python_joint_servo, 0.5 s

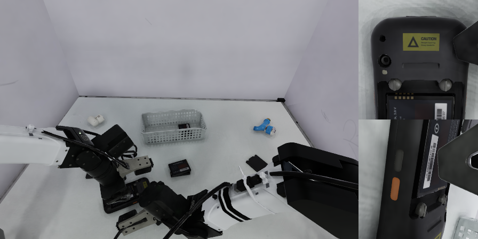R joints 77 127 70 18 29 -69, 204 99 33, 63 55 -55, 41 37 84, 0. L joints -46 91 50 -35 4 19, 208 172 45, 13 -22 -97, -90 -43 -2, 65. Camera -86 4 589, 76 0 -65, 2 -100 2
right.servo_j([1.342, 2.209, 1.219, 0.319, 0.512, -1.208])
right.gripper.move(0.000)
left.servo_j([-0.803, 1.581, 0.879, -0.612, 0.068, 0.327])
left.gripper.move(0.065)

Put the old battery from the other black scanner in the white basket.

right.servo_j([1.343, 2.216, 1.220, 0.300, 0.513, -1.207])
left.servo_j([-0.804, 1.652, 0.880, -0.607, 0.071, 0.326])
